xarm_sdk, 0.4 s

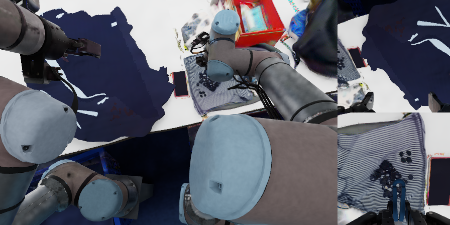R 574 -122 145, 23 -1 -97, -14 99 -5, 22. L 377 277 439, 49 -3 -87, 2 100 -2, 88. Camera 64 1 819, 37 6 -93, 8 -100 -3
right.set_servo_cartesian([574.2, -122.2, 145.0, -177.3, 13.2, -171.4])
right.set_gripper_position(209)
left.set_servo_cartesian([376.7, 276.6, 439.4, -178.8, 29.6, 179.2])
left.set_gripper_position(850)

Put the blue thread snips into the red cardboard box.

right.set_servo_cartesian([691.9, -240.1, 166.3, -175.5, 16.2, -168.9])
right.set_gripper_position(0)
